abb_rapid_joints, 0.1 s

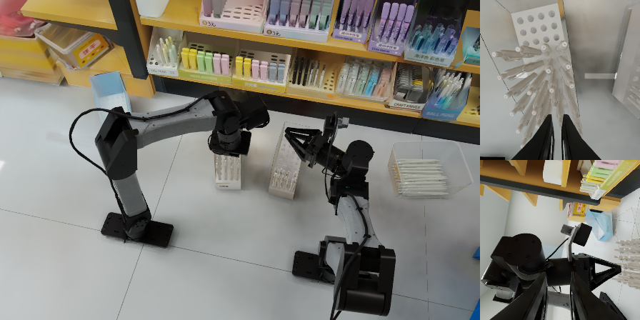R joints 5 51 21 39 -62 87, 234 -105 281, 39 92 7, 19 -1 -98, 23. L joints -51 93 81 -70 -11 -51, 228 48 160, 24 2 -97, 3 -100 -1, 11. Camera -379 -109 1100, 52 12 -84, 21 -98 0
T_ROB_R: MoveAbsJ [5.3,51.4,20.6,38.8,-61.8,86.7], vmax, fine, tool0;
T_ROB_R: g_MoveTo 23.0;
T_ROB_L: MoveAbsJ [-50.9,93.2,81.1,-70.0,-11.4,-51.5], vmax, fine, tool0;
T_ROB_L: g_MoveTo 10.7;

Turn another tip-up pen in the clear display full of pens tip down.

T_ROB_R: g_MoveTo 24.2;
T_ROB_L: MoveAbsJ [-50.2,93.8,81.5,-66.5,-11.3,-46.8], vmax, fine, tool0;
T_ROB_L: g_MoveTo 10.4;
